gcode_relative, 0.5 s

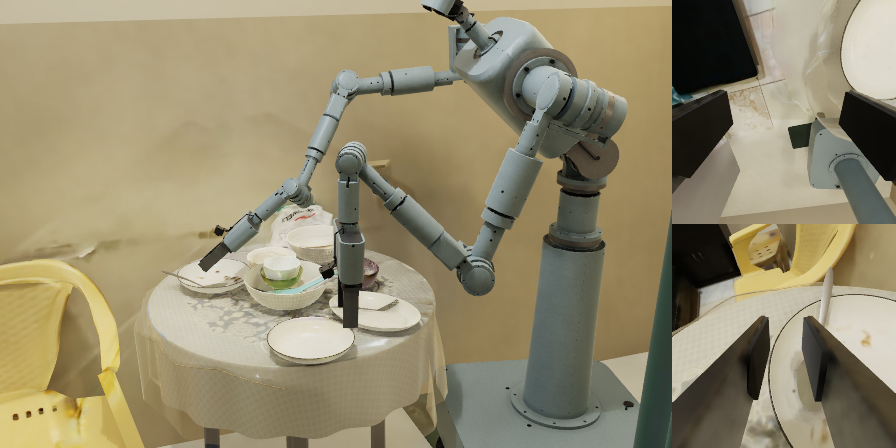R 773 -98 96, 76 6 -65, -5 -99 -15, 26. L 456 420 197, 1 3 -100, -1 -100 -3, 88. Camera 624 1774 882, -10 -93 -34, -99 11 0

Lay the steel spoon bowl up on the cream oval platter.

T1 G91 G1 X31.1 Y-46.1 Z-4.3 A4.5 B1.7 C-6.0 S25.2
